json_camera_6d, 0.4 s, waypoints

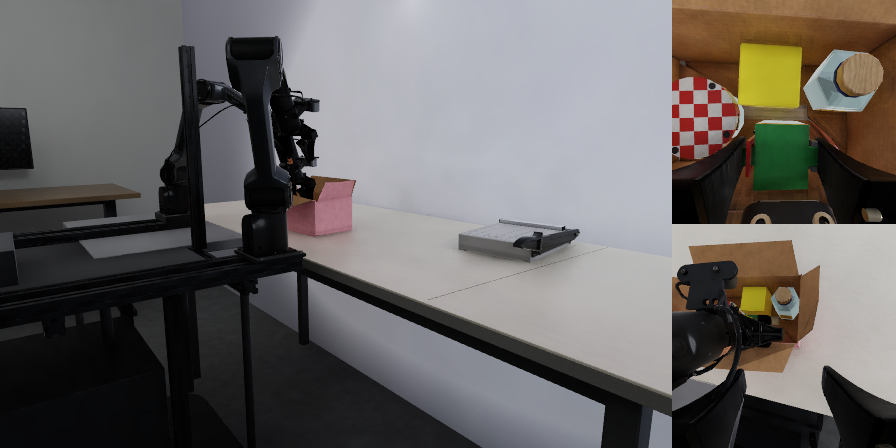R -96 -184 1217, 23 76 61, 74 26 -61, 72. L -101 -62 1371, 26 88 39, 68 12 -72, 63. Camera 271, -1 -98 -18
{"right": {"position": [-0.096, -0.184, 1.217], "rotation": [0.627, -0.593, 0.505, 0.744, 0.263, -0.614], "gripper": 0.072}, "left": {"position": [-0.101, -0.062, 1.371], "rotation": [0.686, -0.454, 0.569, 0.681, 0.122, -0.723], "gripper": 0.063}}

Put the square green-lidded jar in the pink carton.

{"right": {"position": [-0.096, -0.184, 1.217], "rotation": [0.628, -0.592, 0.505, 0.743, 0.263, -0.615], "gripper": 0.072}, "left": {"position": [-0.101, -0.061, 1.375], "rotation": [0.682, -0.463, 0.567, 0.680, 0.114, -0.724], "gripper": 0.056}}
